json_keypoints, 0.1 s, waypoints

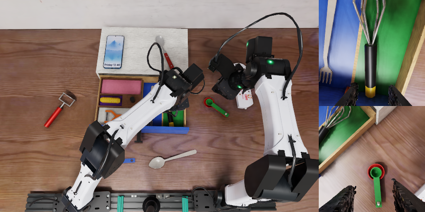R 380 -233 192, 27 32 -91, 74 -67 -1, 38. L 337 -73 107, 14 0 -99, 14 -99 2, 29. Camera 75 -21 866, 32 -1 -95, -1 -100 1
{"right": {"points": [347.4, -270.4, 300.6, 358.8, -213.3, 191.9, 401.4, -251.8, 191.3]}, "left": {"points": [320.5, -73.3, 225.7, 340.9, -97.6, 107.3, 333.7, -48.6, 106.4]}}

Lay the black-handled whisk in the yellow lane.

{"right": {"points": [347.1, -269.0, 300.7, 358.5, -211.6, 192.0, 401.8, -250.6, 191.6]}, "left": {"points": [321.7, -74.7, 229.4, 346.2, -97.6, 111.5, 338.6, -47.8, 110.9]}}
